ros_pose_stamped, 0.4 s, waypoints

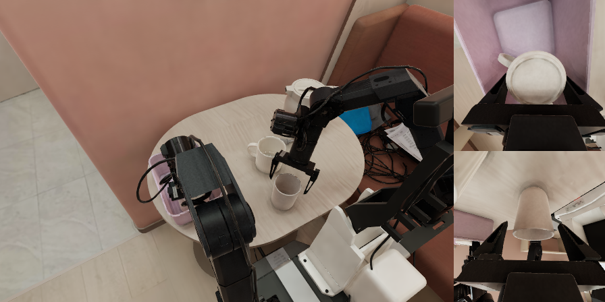R 222 42 93, -22 35 -91, -85 -53 0, 93. L 336 295 74, 39 -8 -92, -20 -98 0, 89. Camera -39 373 682, 58 -29 -76, -46 -89 -1
right_pose: {position: {x: 0.2218, y: 0.0415, z: 0.0933}, orientation: {x: -0.856, y: 0.471, z: 0.188, w: 0.104}}
right_gripper: {position: 0.0933}
left_pose: {position: {x: 0.3361, y: 0.2949, z: 0.0743}, orientation: {x: 0.974, y: -0.096, z: 0.204, w: 0.020}}
left_gripper: {position: 0.0892}

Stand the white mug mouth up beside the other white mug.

right_pose: {position: {x: 0.2411, y: 0.0187, z: 0.1685}, orientation: {x: -0.832, y: 0.488, z: 0.072, w: 0.253}}
right_gripper: {position: 0.0941}
left_pose: {position: {x: 0.3485, y: 0.2898, z: 0.1671}, orientation: {x: 0.971, y: -0.091, z: 0.220, w: 0.035}}
left_gripper: {position: 0.0478}
